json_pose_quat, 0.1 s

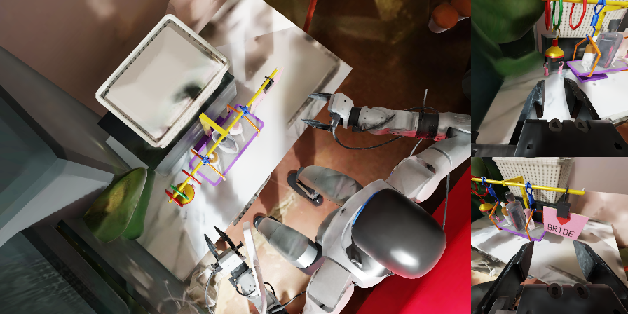R 258 -184 193, 87 35 -35, 37 -93 0, 61. L 254 227 117, 97 -22 -11, -22 -98 0, 26. Camera 246 141 1170, 8 -11 -99, -78 -63 0
{"right": {"position": [0.258, -0.184, 0.193], "rotation": [0.110, -0.807, -0.155, -0.559], "gripper": 0.061}, "left": {"position": [0.254, 0.227, 0.117], "rotation": [0.075, 0.742, -0.082, 0.661], "gripper": 0.026}}

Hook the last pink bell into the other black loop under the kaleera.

{"right": {"position": [0.259, -0.184, 0.192]}, "left": {"position": [0.247, 0.231, 0.117], "rotation": [0.074, 0.745, -0.082, 0.658]}}
